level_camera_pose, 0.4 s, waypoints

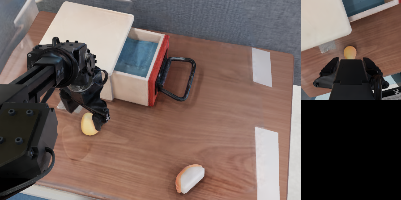R -109 554 321, -1 100 0, 82 1 -57, 51. Camera 612, 0 85 53, 100 0 0
R473638330499600500582501443051

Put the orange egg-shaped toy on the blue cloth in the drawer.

R473644330499600499582501443051
